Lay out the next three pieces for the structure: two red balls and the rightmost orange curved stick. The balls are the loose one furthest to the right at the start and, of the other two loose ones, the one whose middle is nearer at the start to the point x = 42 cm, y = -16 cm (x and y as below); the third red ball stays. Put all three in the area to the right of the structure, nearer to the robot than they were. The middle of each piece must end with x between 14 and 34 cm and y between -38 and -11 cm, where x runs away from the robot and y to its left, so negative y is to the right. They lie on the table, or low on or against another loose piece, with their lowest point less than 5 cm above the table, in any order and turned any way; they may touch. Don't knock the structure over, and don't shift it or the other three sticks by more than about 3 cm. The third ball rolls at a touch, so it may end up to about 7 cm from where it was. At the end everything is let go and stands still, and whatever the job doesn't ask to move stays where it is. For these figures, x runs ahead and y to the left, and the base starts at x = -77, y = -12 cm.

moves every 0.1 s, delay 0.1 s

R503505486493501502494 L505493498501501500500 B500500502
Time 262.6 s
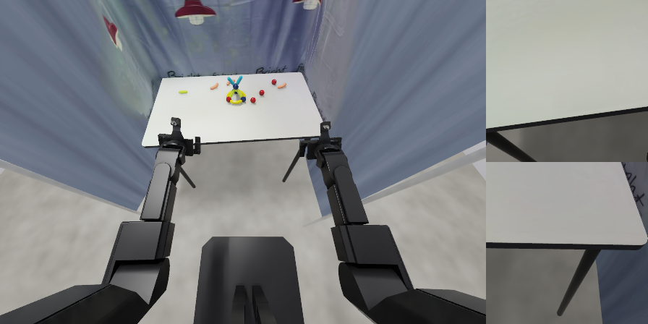C560 R571629351508553585599485500100e577606233 L438626354493551586599515500099e431605236

R504510470486503504494 L511486495502503500500
R507507463486503504490 L517476494505505499500
R508510460485503504493 L520473492505506499500
R506506473491502502500 L515483492503504499500
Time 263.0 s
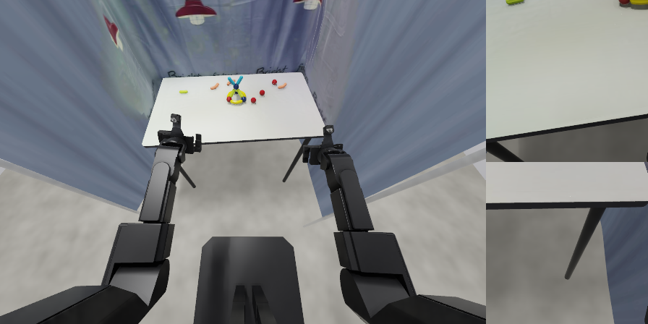C560 R572633341508568573600491498089e577606229 L441619353495548588599515497099e431606235

R508503475492502501493 L517480493504504499500
R508507467487503503493 L520476491504505499500
R508507473490502502500 L517480492504504499500
R508507475491501501494 L515482493504504499500
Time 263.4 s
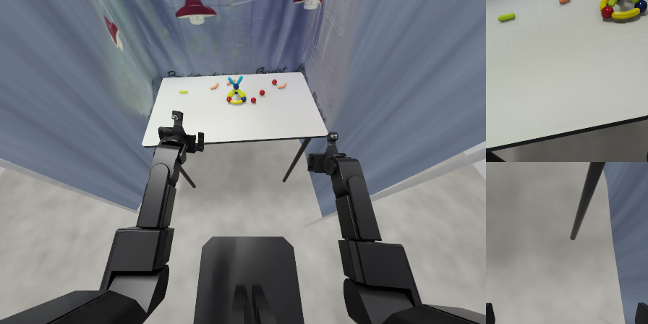C560 R574636331507579561600495496080e577606224 L446612351500544590599515493099e431606233

R507506476490502502493 L515485493503504499500
R508506475491502502500 L516484493503504499500
R506506480494501501500 L512488494502503499500
R506507486494501500493 L510491495502502498500
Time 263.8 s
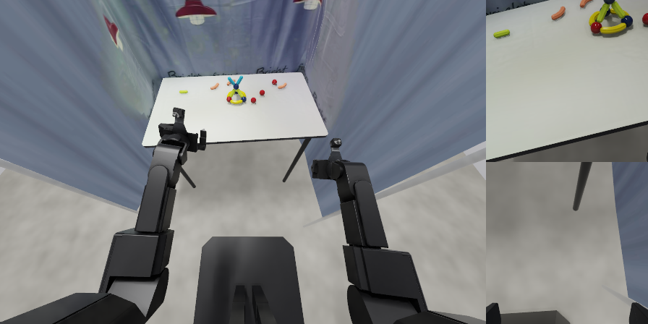C560 R576638323505586550600498494073e578606221 L450606349503540591598516490099e431606232

R504509489493501501493 L510494495501502498500
R504510492494501501500 L510495495
R505510494495501500500 L510494496501502498500
R505510494495501500500 L510495496501502498500
